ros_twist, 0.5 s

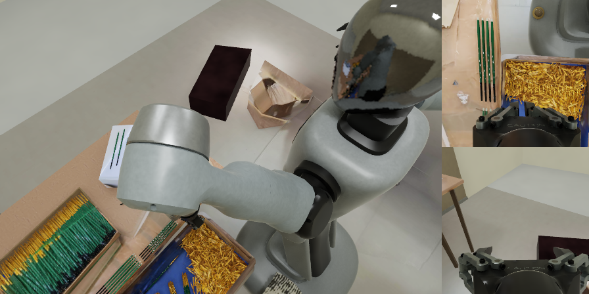R 304 -559 412, 71 40 -57, 50 -87 1, 101. L 219 330 250, 1 0 -100, -100 -8 -1, 11. Camera -23 452 1163, 36 -37 -86, -72 -69 0

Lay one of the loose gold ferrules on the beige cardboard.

right_twist: {linear: {x: 0.000, y: 0.000, z: 0.000}, angular: {x: 0.00, y: 0.00, z: 0.00}}
right_gripper: {position: 0.101}
left_twist: {linear: {x: -0.046, y: 0.000, z: -0.140}, angular: {x: 0.00, y: 0.00, z: -0.15}}
left_gripper: {position: 0.010}
